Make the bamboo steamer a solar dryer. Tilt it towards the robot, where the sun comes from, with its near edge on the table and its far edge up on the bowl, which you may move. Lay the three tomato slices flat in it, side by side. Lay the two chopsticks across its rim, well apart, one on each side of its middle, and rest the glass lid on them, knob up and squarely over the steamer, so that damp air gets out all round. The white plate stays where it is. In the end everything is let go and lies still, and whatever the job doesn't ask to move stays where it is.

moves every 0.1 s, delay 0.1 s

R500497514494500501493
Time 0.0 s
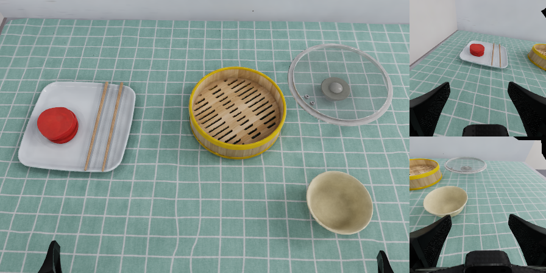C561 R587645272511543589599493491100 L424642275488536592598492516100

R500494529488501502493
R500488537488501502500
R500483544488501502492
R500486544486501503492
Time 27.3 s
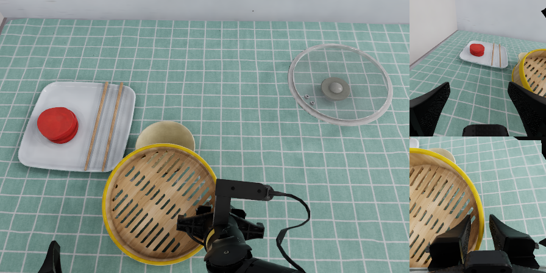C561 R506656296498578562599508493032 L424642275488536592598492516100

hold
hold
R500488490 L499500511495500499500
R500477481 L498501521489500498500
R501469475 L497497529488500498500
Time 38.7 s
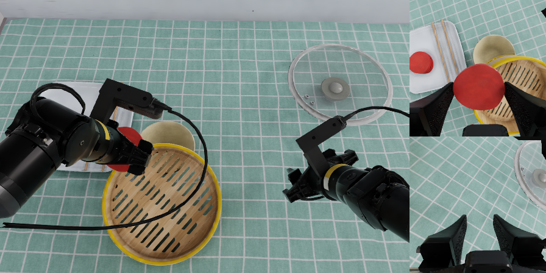C561 R548654318487581558585479549046 L463632315506592539594508466084

L526509488505499499490
L529513487506500499490
L535517484506500499490
L526513489505500499490
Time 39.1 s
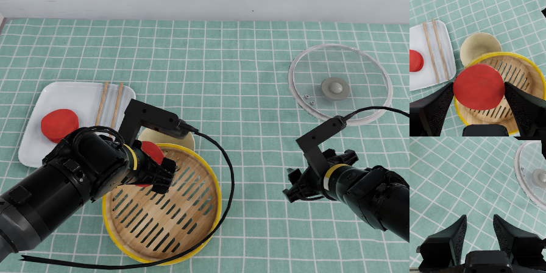C561 R548654318487581558585479549046 L473635309505590543594510467084

L524515493504500499490
L524520495504500499490
L518518497
L514522502
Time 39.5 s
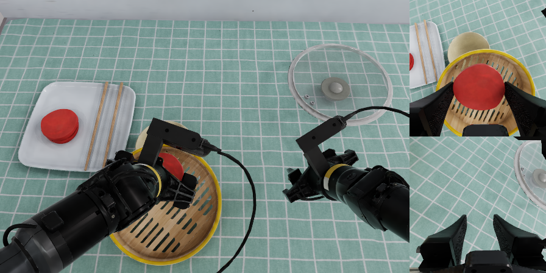C561 R548654318487581558585479549046 L479638306506588548594511468084

L510524506
L509523507
L507522507
L505519507
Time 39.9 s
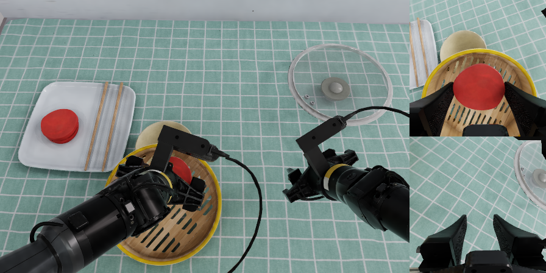C561 R548654318487581558585479549046 L483644307506587549594511469084

L504518507
L503517507500501501490
L502516507
L501515506
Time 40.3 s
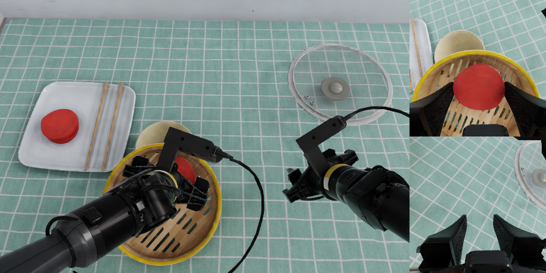C561 R548654318487581558585479549046 L484647308506587549594512468084

L501515506
L501514506
L500512504
L499510503
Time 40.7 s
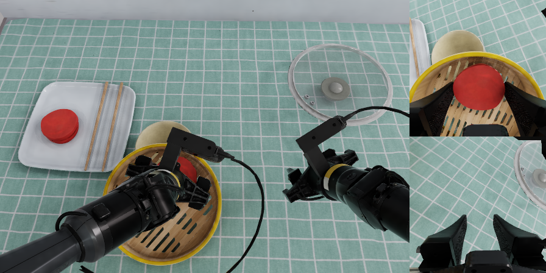C561 R548654318487581558585479549046 L485649310506587549594512468084

L499508502
L499508502
L499508501
L500508501
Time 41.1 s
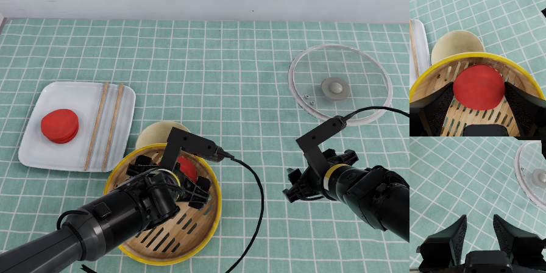C561 R548654318487581558585479549046 L485650310506587550594512468084

L500506501
L500504501
hold
hold
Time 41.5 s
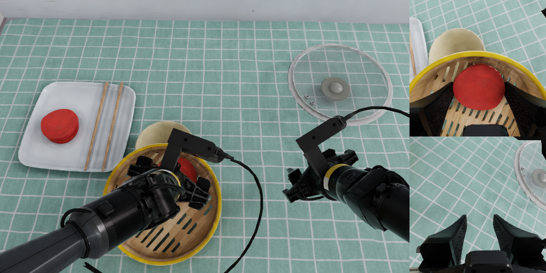C561 R548654318487581558585479549046 L485652310506587549594512467084

hold
hold
L500500500500500500514
L500500500500500500509
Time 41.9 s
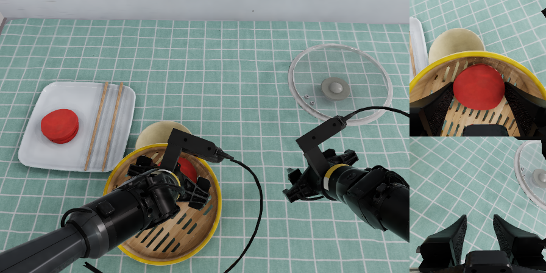C561 R548654318487581558585479549046 L485652311506587549594512467084

L500500500500500500506
hold
hold
hold
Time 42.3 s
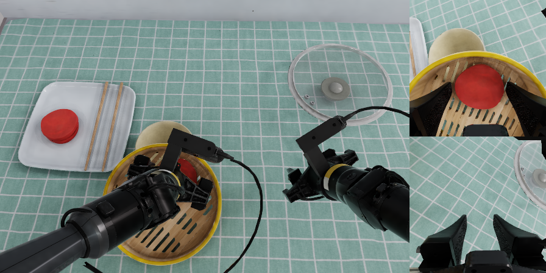C561 R548654318487581558585479549046 L485652311506587549594512467093

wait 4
L499481494
L499462489
L495458490499498500500
L493462492
L484473499497496499500
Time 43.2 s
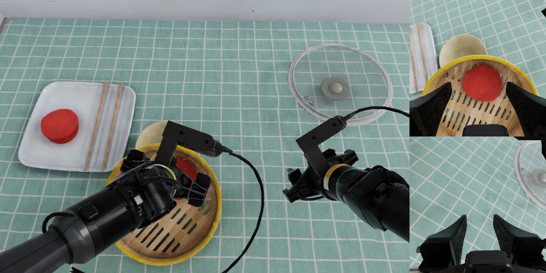C561 R548654318487581558585479549046 L484644310505587550594513469093

L476478505496495498500
L468481512495493498500
L464484514494492498500
L463485516494492498500
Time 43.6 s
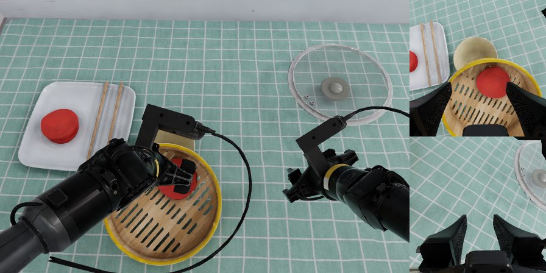C561 R548654318487581558585479549046 L476637313503588547596510475093

L475488509495495498500
L476492510495495498500
L472496512494494498500
L466497516494492498500
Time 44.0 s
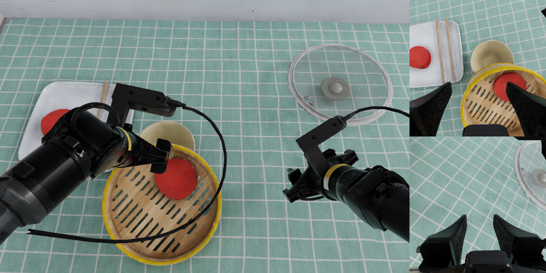C561 R548654318487581558585479549046 L465634318501590543598508482093

L476499510495495498500
L477502510495496498505
L473505512494495498505
L472506514494494498500
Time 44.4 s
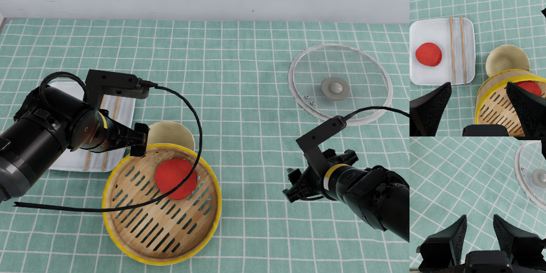C561 R548654318487581558585479549046 L456634323499592539599506490096

L469508515493493498500
L469510515493493497500
L472509514494494497500
L472511514495495497500
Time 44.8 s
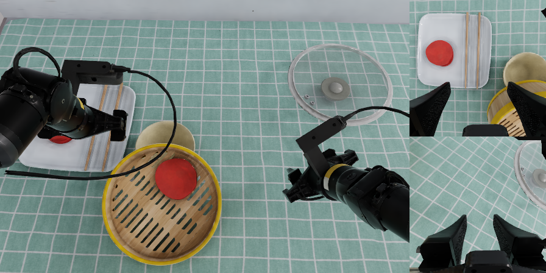C561 R548654318487581558585479549046 L444638329497594533600504499098

L472513515495494497500
L470515516494493497500
L480510511495496498500
L480511510495496498500
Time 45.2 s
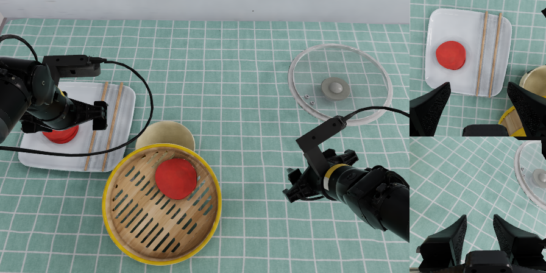C561 R548654318487581558585479549046 L435642334496596528600503506098

L478513512495495497500
L475516514495494497500
L481512510496496497500
L485510508497497498500
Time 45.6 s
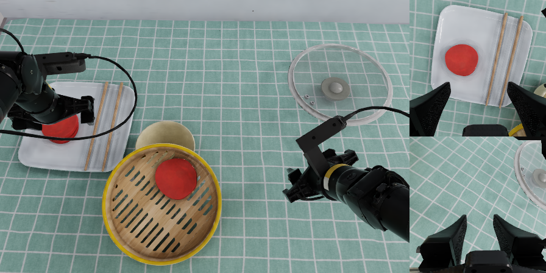C561 R548654318487581558585479549046 L425648340495597523599502514098

L489507508497498498500
L489507507497498497500
L490506506497498497500
L493505504498498498500
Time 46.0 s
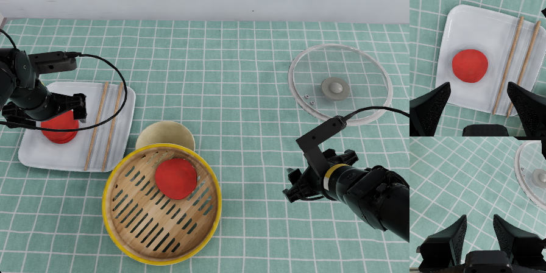C561 R548654318487581558585479549046 L420652343495598520598502517098

L496503504498499498500
L497502503
L497501503498499498500
L497501502498499498500
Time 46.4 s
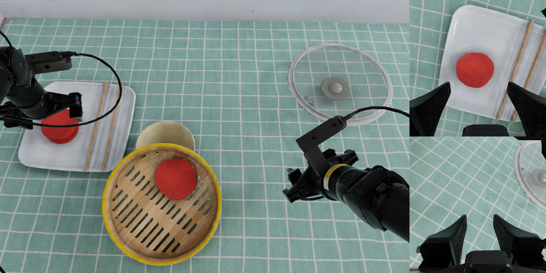C561 R548654318487581558585479549046 L417654344495598519598502520098

L497501502498499498500
hold
hold
L504498499
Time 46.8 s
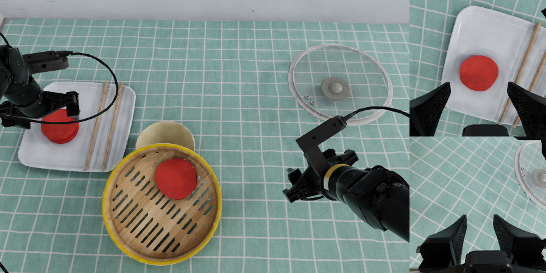C561 R548654318487581558585479549046 L415655345494598518598502521098

L504497500
L504498500
L503499499
hold
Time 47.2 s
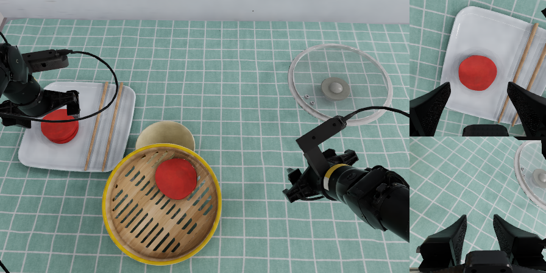C561 R548654318487581558585479549046 L416655346496598517598501521098

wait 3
L497503506501500500500
L494506512503500501500
L494512512
L495515510502500501500
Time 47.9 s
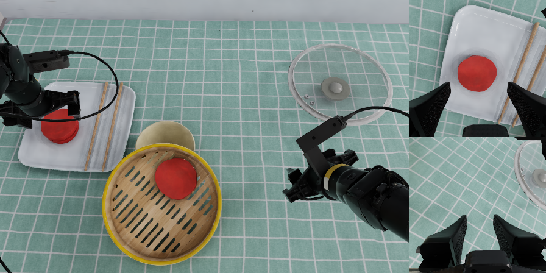C561 R548654318487581558585479549046 L416656346496599517598500520098

L495515509
L496514506501500500500
L496512505
L497511504
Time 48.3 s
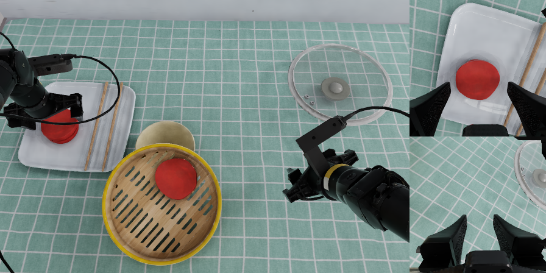C561 R548654318487581558585479549046 L415660348496599517598500520098

L498510503501499500500
L498511503
L498511503500499500500
L498509503
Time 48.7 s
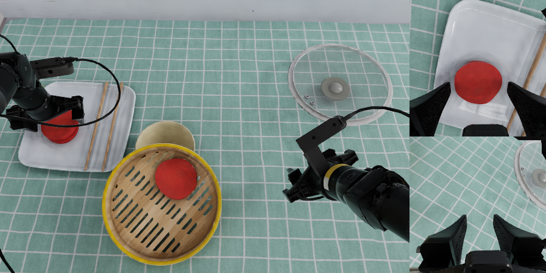C561 R548654318487581558585479549046 L415663348496599516598500520098

L498506502
L498502503
L498501503
L498501503
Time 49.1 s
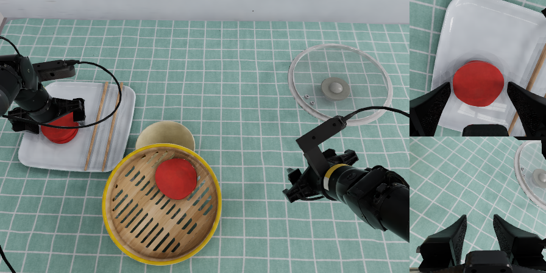C561 R548654318487581558585479549046 L415665348497599515598500520098

L498501503
L498501502
L499501501
hold
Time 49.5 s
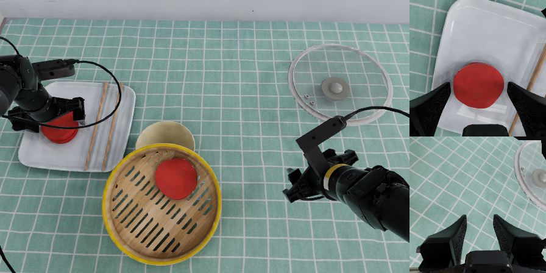C561 R548654318487581558585479549046 L415665349496599516598500520098

hold
hold
L500500500500500500470
L500500500500500500470
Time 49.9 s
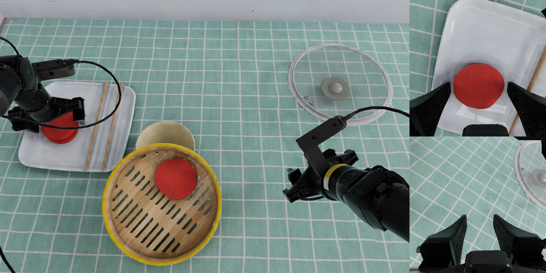C561 R548654318487581558585479549046 L415665349496599517598500520092

L500500500500500500482
L500500500500500500486
L500500500500500500486
L500500500500500500486
L504485496
L508470492
L507472492
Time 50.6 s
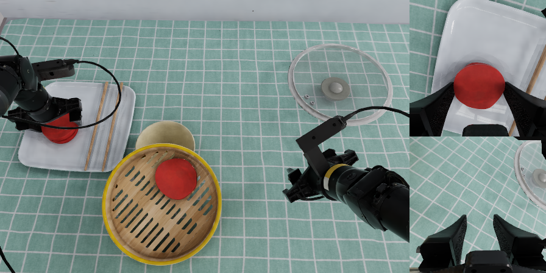C561 R548654318487581558585479549046 L415665349496599517598500520083

L505479494
L504489497
L504492499
L504492499
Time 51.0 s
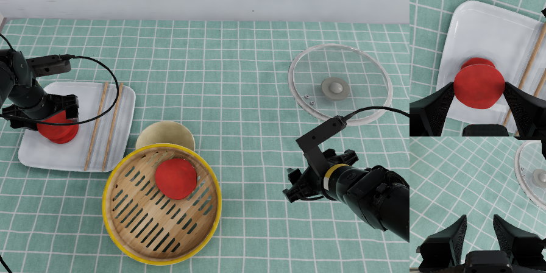C561 R548654318487581558585479549046 L415660347496599516598500521083

L504492499
L503493500
L501495500
L500497501
L500498501
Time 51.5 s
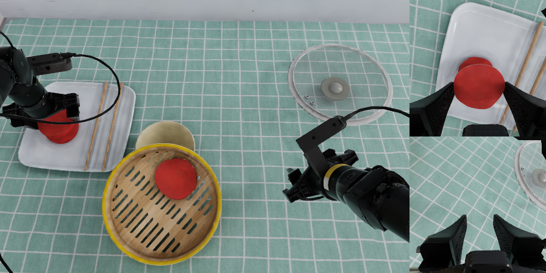C561 R548654318487581558585479549046 L416658347496599516598500521083

hold
hold
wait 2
L509493491501500501490
L519485483502499500490
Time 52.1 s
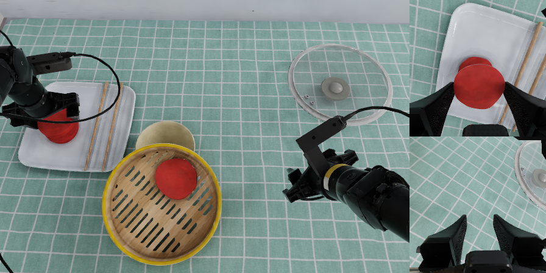C561 R548654318487581558585479549046 L416658346496599516598500521083

L527481477503498500490
L519487485503498500490
L519488485504498500490
L521487482504497500490
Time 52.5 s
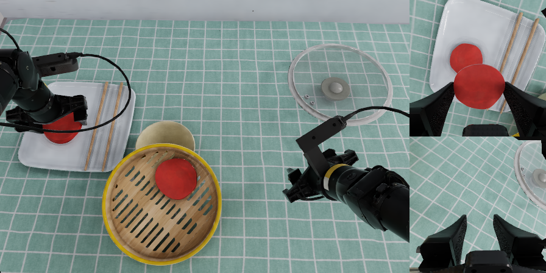C561 R548654318487581558585479549046 L424651340497598518597499523083

L526484478504497500490
L519489485503498501490
L519490485503498500490
L521490481504497500490
